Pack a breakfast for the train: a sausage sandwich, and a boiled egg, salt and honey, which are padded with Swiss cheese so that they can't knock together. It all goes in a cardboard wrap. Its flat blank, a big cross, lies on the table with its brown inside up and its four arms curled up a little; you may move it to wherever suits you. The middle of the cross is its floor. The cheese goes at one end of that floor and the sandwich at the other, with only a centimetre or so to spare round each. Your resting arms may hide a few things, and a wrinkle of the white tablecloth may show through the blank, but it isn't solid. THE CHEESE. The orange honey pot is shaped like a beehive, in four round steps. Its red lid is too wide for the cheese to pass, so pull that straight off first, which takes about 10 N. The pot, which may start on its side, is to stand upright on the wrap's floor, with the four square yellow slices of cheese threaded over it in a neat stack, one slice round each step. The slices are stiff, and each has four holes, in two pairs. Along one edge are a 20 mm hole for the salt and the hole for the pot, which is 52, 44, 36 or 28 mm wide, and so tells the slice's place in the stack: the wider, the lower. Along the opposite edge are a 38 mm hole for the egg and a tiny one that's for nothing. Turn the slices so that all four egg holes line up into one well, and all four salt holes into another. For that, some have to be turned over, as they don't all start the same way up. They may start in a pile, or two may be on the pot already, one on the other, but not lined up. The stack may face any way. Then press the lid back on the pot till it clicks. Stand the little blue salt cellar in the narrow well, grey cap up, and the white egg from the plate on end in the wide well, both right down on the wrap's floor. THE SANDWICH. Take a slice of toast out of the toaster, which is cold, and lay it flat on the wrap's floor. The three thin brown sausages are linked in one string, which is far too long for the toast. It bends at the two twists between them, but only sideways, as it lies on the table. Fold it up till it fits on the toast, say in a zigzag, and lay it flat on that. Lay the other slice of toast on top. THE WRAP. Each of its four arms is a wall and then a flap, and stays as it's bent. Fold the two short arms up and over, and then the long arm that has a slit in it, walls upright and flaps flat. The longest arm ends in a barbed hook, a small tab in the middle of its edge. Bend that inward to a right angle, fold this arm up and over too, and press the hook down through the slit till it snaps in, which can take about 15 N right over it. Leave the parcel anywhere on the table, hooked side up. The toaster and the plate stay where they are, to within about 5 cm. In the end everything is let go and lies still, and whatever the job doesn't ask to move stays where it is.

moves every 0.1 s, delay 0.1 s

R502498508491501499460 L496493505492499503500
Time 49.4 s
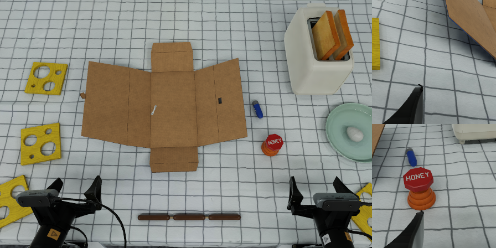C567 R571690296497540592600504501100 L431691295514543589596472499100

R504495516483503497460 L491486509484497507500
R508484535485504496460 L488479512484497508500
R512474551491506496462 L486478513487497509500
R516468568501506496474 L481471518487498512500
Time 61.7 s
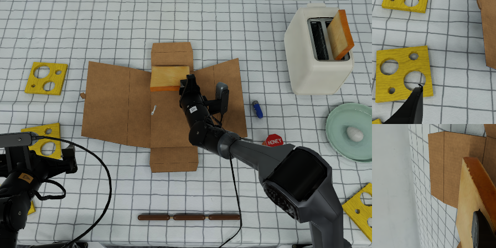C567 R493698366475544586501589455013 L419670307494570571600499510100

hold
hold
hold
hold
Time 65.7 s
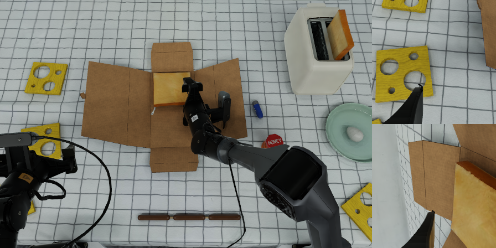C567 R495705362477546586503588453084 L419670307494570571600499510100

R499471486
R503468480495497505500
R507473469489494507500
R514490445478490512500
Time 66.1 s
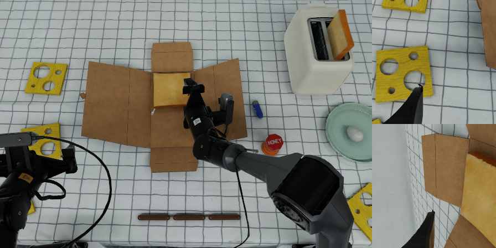C567 R496695355473547584501588452084 L419670307494570571600499510100

R520503427470488516500
R525510415464489517500
R526511411461491516500
R515506425469490515500
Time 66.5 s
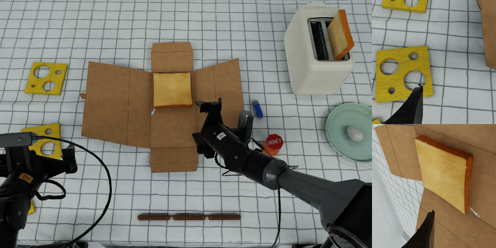C567 R504695334458563565495570429084 L419670307494570571600499510100

R509503442475494510500
R508502461483498503500
R517505448477499501500
R527508429470498497500
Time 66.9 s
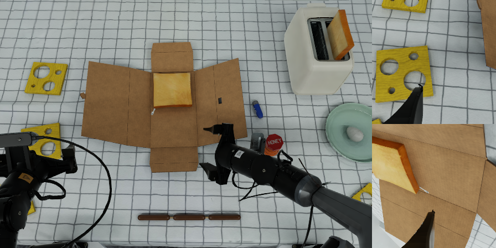C567 R508696317447571545492549413084 L419670307494570571600499510100

R532510412463497495500
R533511409463496490500
R532509412466494487500
R525514434475495487500
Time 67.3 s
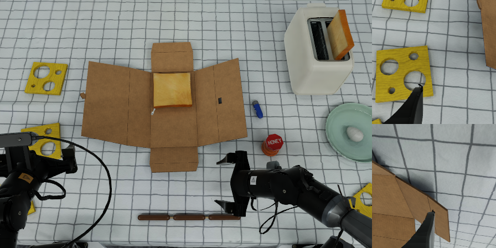C567 R517698292450585516497517401084 L419670307494570571600499510100

R518520453482495489500
R510516474490497494500
R505509485494499497500
R502504491496499498500
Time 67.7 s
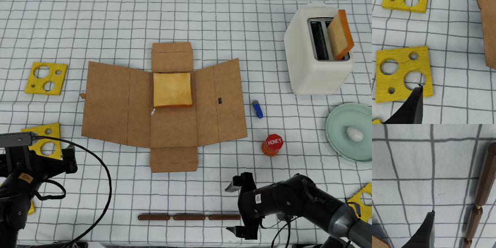C567 R522702278458591500501501400084 L419670307494570571600499510100

R501503492497499498500
R501503493497499499500
R501502494497500499500
R502502494497500499500
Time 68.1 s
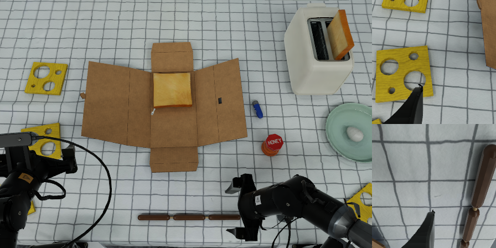C567 R522702278458591500502500400084 L419670307494570571600499510100

R501502494497500499500
R501502494497499499500
R501502494497499499500
R501502494497499499500
R501502493497499499500
R501502493497499499500
R501502494497499499500
R502513493498499496460
R502524492499499494460
R502530493499499493462
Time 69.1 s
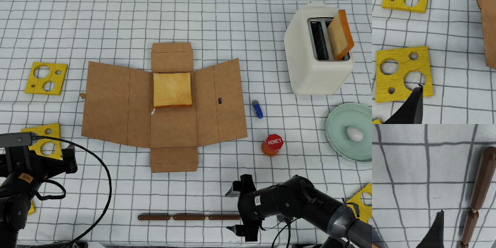C567 R522704277459591499502500400060 L419670307494570571600499510100

R502530495500499494482
R502525496499500496493
R501522497
R501515496
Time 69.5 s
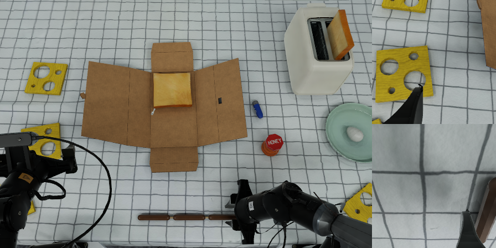C567 R523712277465593500503501400032 L419670307494570571600499510100

R500508495
R500504495
R500503495
R500503494
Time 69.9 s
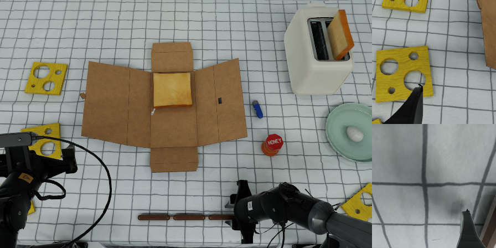C567 R523715277465594501503502400032 L419670307494570571600499510100

R500502494
R501502494
R501502495
R501502495
R501502494
R500502494
R500502494
R501502494
R501502494498500499484
R501502495498500499484
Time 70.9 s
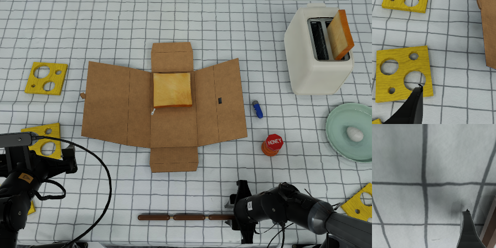C567 R523715277465594501504502400024 L419670307494570571600499510100

R501502495498500499492
R501502495
R501502495
R501502495
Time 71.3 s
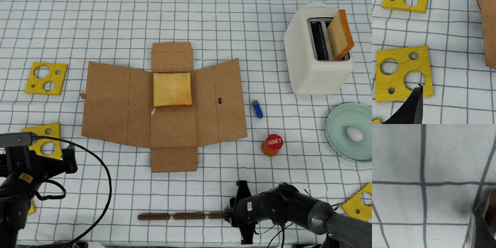C567 R523715277465594501504502400016 L419670307494570571600499510100

R500502501498490494500
R500503507499479488500
R497502513501471484500
R498501514503467483500
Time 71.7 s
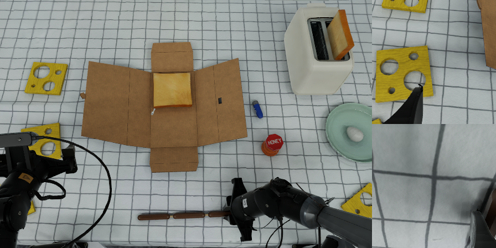C567 R522715279471596497516502401016 L419670307494570571600499510100

R497501514505466483500
R496502513506466483500
R494502512506466485500
R493501512506465487500
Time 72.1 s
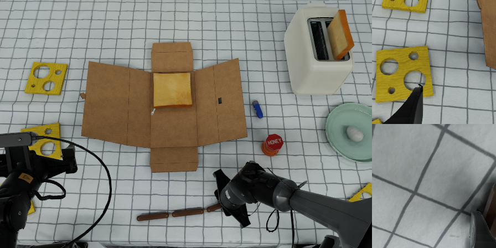C567 R519716285488599497550503413016 L419670307494570571600499510100

R491501512505464491500
R489500512503463494500
R487500510501462496500
R485499509500462497500
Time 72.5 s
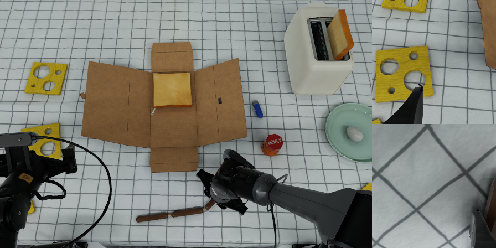C567 R515716289497600500579503439016 L419670307494570571600499510100

R484499506500461497500
R483499505500461497500
R483499502500461498500
R482499500500462498500
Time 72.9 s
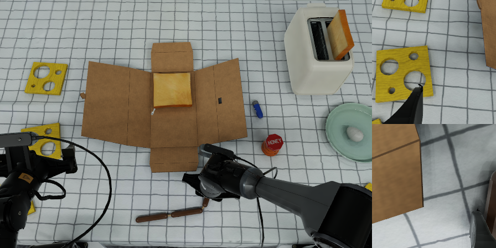C567 R509716293497600500598503482016 L419670307494570571600499510100

R483499498499462498500
R483499496499462497500
R485499494499462498500
R486500492499462498500
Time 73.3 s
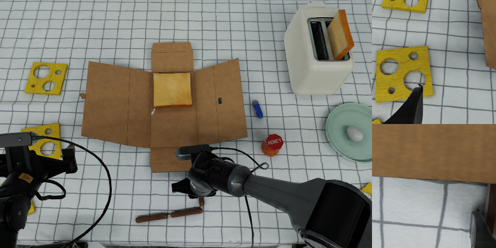C567 R503716293498600500597502524016 L419670307494570571600499510100

R487500491499462498500
R487499489499463498500
R488499487499463498500
R489499486499463499500
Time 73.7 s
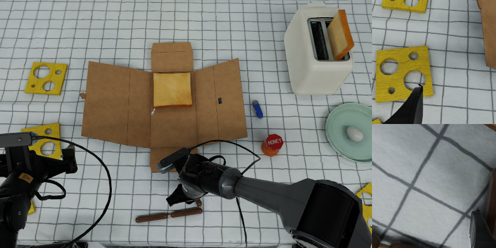C567 R499716291499600500582501557016 L419670307494570571600499510100

R490499485499463499500
R491499484499463499500
R492499483499463499500
R493499482499463498500
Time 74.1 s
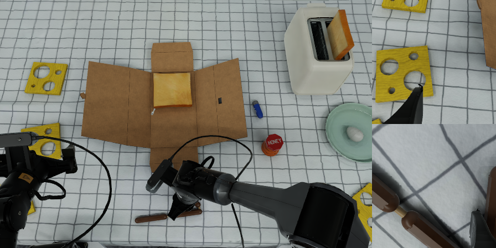C567 R495716287499600501547500588016 L419670307494570571600499510100

R494499481499463498500
R496500481499463498500
R498499481499463499500
R500499481499463499500
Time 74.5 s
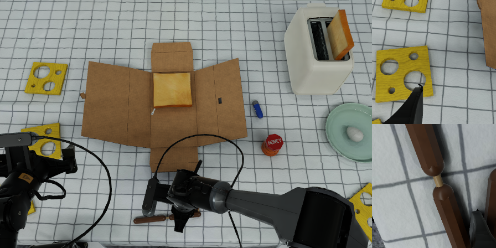C567 R494716282500600501508499600016 L419670307494570571600499510100

R502487485498475499500
R502475490498487499500
R503464493498496499500
R501458495
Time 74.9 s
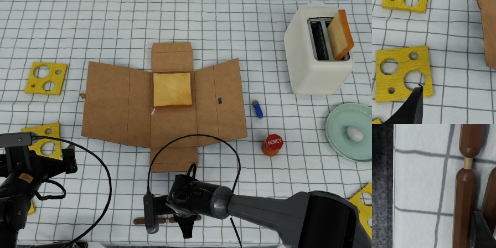C567 R494713279500600501487499599016 L419670307494570571600499510100

R501470495
R501483495
R501493495
R500495496
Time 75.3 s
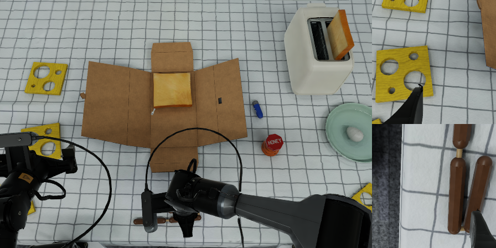C567 R494705279501600501487499599016 L419670307494570571600499510100

R500495496
R500495496
R500495496
R500495496
R500495496
R499496496
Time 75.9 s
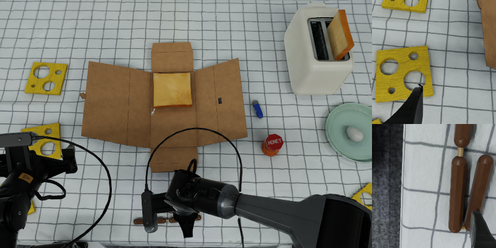C567 R494705279501600500486500599016 L419670307494570571600499510100

R499497497
R499498499
hold
hold
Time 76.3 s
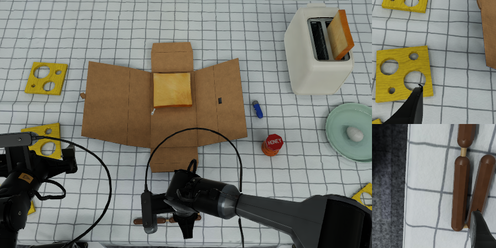C567 R494704278501600499486501599016 L419670307494570571600499510100

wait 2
R512495503500505502500 L513504503496508501460
R524491508501510503500 L526509505491516503460
R544485514502519506500 L547519505485529506460
R557482520503527509500 L560526503480538509466
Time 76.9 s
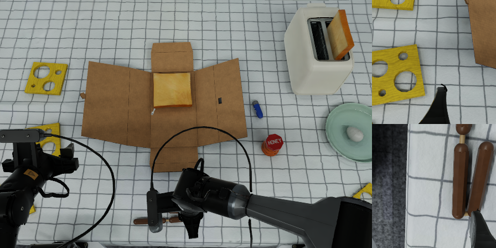C567 R501700279498600500493500600016 L426673309503575566600501495054

R565479525506533513500 L568532493477545512478
R568478526508537516500 L571534484477548515492
R569477527511541519500 L567535468478549516500
R569476528513544521500 L561536457480550518500
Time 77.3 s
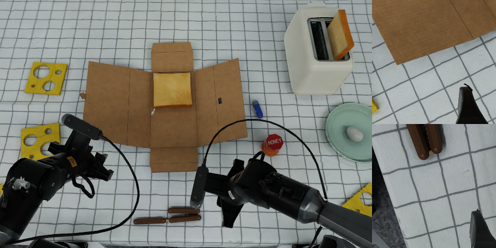C567 R521693286486599509527495596016 L446682306518589542587506450033

R569475529517547522500 L550535445482551519500
R570475529519549522500 L543533438484551520500
R571474529521551519500 L532528436486549519500
R572473530521552517500 L524525436488547519500
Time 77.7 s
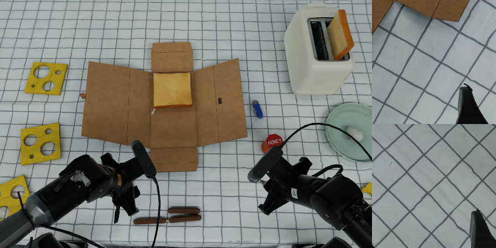C567 R547682296476587542578492562016 L465695286512599509537504407033

R571473529519552514500 L513525453492535514500
R571473528517550512500 L506526470495523509500
R559478523512541509500 L500518486498511505500
R548481519510532507500 L498511493499505502500
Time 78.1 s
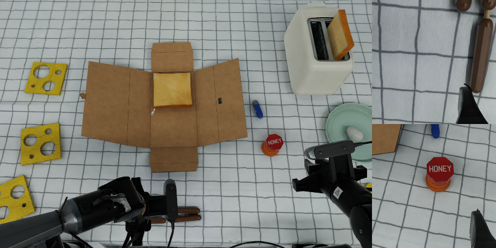C567 R570674304497575566600496508016 L469702274501600499507499400033

R528487513507519504500 L498505497
R514492509504509502500 L497503498
R505497506502504501500 L497503497
R503498505 L497503498
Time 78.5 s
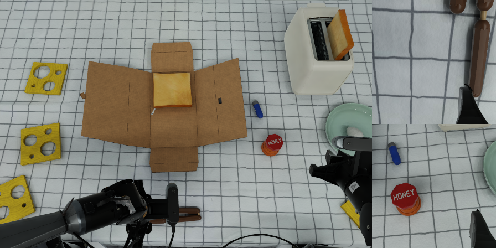C567 R576671306505572570600500494016 L469703274501600500506499400033

R502499505 L497503498
R503499505 L497503497
R503499505 L497503497
R503499505 L497503498
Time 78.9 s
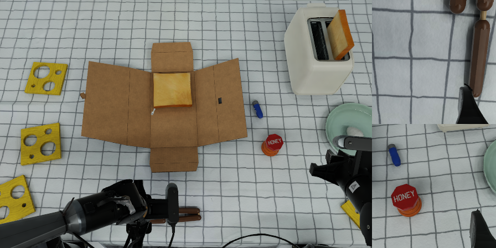C567 R576671306504572570600501492016 L469703274501600500506499400033

R502499505 L497503498
R502499505 L497503497
R502499505 L497503497
R503499505 L497503498
R503499505 L497503498
R503499505 L497513496
R502499505 L498524495500500501500
R502499505 L498529495
R502499505 L499529496500499501500
R503499505 L499525497
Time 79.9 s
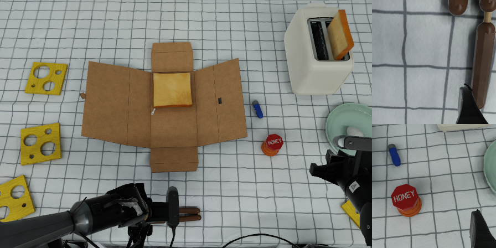C567 R576671306504572570600501492016 L469710273501600499506499400033

R503499505 L498523498
R502499504 L498515498
R502499503 L497508498
R502499503 L497504498
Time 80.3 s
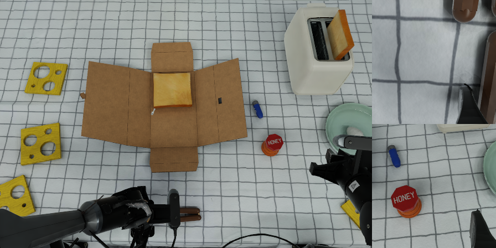C567 R576671306505571570600501492016 L470715273501600500507499400033

R502499503 L496503497
R502499503 L496503497
R502499503 L496503497
R502499503 L496503498
R502499503 L496503497
R502499503 L496502498
R502499503 L497501498
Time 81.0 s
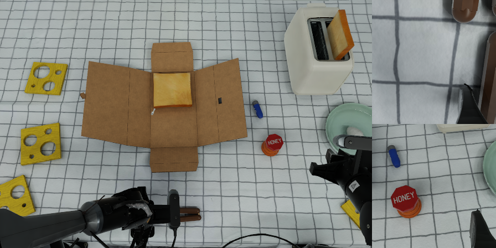C567 R576671306505571570600501492016 L469715273501600500507500400033

R502499503 L497501499
R502499503 L497501499
R502499503 L497501498
R502499503 L497501499
R502499503 L497501499
R502499503 L497501499
R502499503 L498501499
R502499503 L498501499
R502499503 L498501499
R502499503 L498501499500500500483
R502499503 L498501499500500500483
R501499503 L498501499500500500491
R501499503
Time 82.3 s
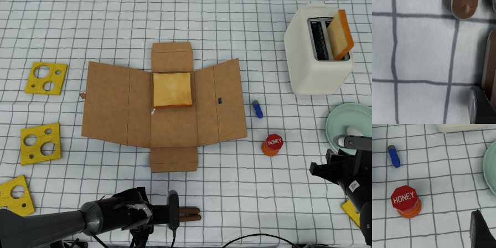C567 R576671306505571570600501492016 L469716273500600499507499400017

R502499503
R502499503
R502499503 L500500494500490500500
R501499503 L501500489500481500500
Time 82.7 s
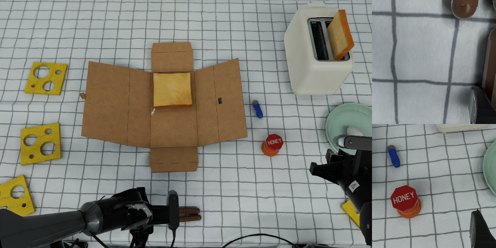C567 R576671306505571570600501492016 L469716272500600499507499400017

R502499503 L503500485499474500500
R502499503 L504500483499471500500
R502499503 L505500483499470500500
R501499503 L506500483499470500500
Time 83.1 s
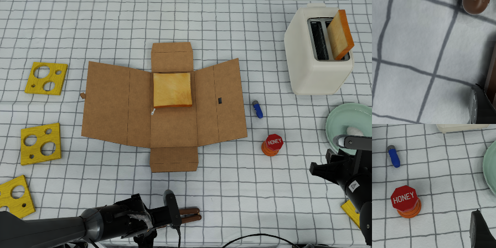C567 R576671306505571570600501492016 L470716268500600500533500406016

R501499503 L507500484499470500500
R502499503 L508500486499470500500
R502499503 L510500487499470500500
R502499503 L512499488500470500500
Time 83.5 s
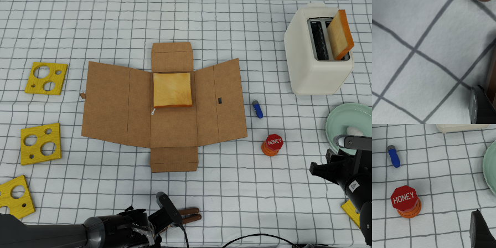C567 R576671306505571570600501492016 L472716263500600499562499422016

R501499503 L514499489500470500500
R502499503 L515499490500470500500
R502499503 L516499491499470500500
R502499503 L517499492499470500500
